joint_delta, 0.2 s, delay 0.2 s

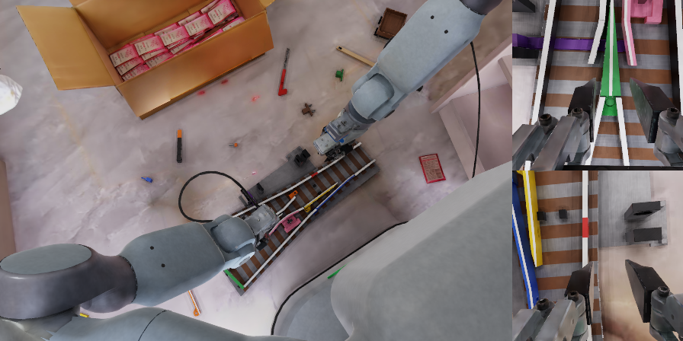R joints 21 64 -124 96 61 -11 -1, 299 -125 81, -2 26 -96, 100 4 -1, 29. L joints -8 -48 112 -105 -53 22 -8, 223 139 70, 2 -26 -97, -99 -11 1, 29. Camera 151 199 1089, 21 -14 -97, -55 -84 0

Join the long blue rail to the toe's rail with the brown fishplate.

R516505489413518546428501 L500500500500500500500499
